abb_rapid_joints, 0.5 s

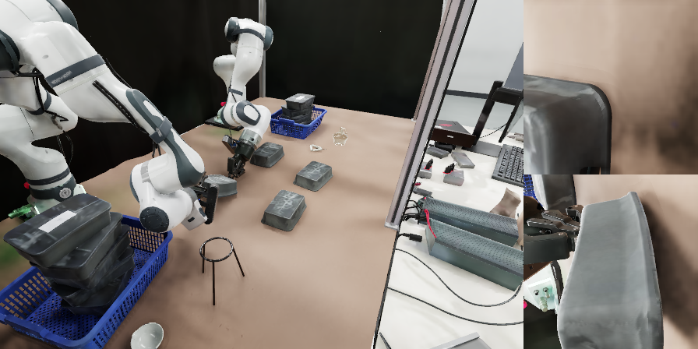R joints -13 30 22 -133 63 113 -57, 363 -240 93, -36 87 -35, -5 -39 -92, 68. L joints -36 44 -21 -106 -108 158 -121, 362 -83 29, -3 -78 -62, 3 62 -79, 0. Camera 948 -853 630, -42 75 -51, 87 49 0
T_ROB_R: MoveAbsJ [-13.4,29.7,22.3,-132.9,63.3,113.1,-57.2], vmax, fine, tool0;
T_ROB_R: g_MoveTo 68.0;
T_ROB_L: MoveAbsJ [-36.3,43.8,-20.6,-106.2,-108.4,158.2,-121.4], vmax, fine, tool0;
T_ROB_L: g_MoveTo 0.0;

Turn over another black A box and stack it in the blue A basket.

T_ROB_R: MoveAbsJ [-8.5,26.6,22.4,-130.7,57.8,115.4,-47.2], vmax, fine, tool0;
T_ROB_R: g_MoveTo 68.4;
T_ROB_L: MoveAbsJ [-37.5,45.3,-20.4,-103.8,-107.9,159.2,-122.6], vmax, fine, tool0;
